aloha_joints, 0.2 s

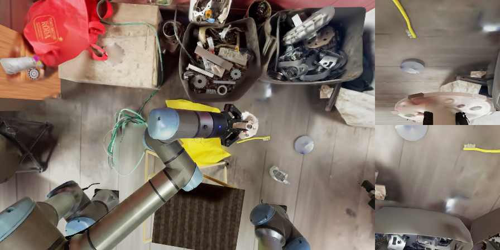R joints 51 -121 106 -95 -68 -49, 412 -500 433, 47 11 -87, -25 97 -1, 88. L joints 40 -60 80 -158 -123 26, 519 -157 317, 0 -82 -58, 100 0 0, 22. Camera 560 18 864, -10 3 -99, 8 -100 -3
[0.706, -1.041, 1.401, -2.764, -2.139, 0.461, 0.26, 0.896, -2.106, 1.852, -1.663, -1.185, -0.850, 1.00]

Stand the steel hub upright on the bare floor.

[0.705, -1.041, 1.401, -2.764, -2.139, 0.461, 0.00, 1.118, -1.906, 1.733, -1.630, -1.107, -1.088, 1.00]
